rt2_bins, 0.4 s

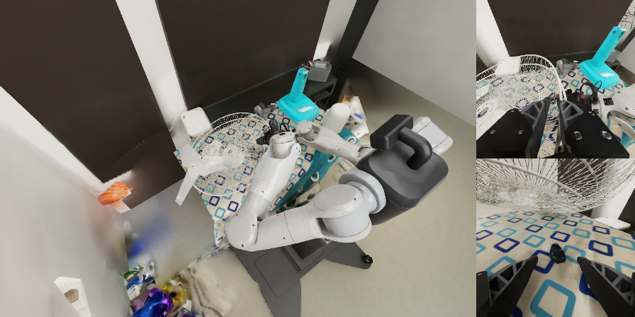R 494 24 29, 49 76 -43, 84 -54 0, 65. L 434 44 221, 67 -43 -61, -44 -89 13, 11. Camera 15 542 996, 43 -33 -84, -61 -79 0

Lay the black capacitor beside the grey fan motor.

0 134 136 125 127 127 135 57 128 128 128 128 128 128 255
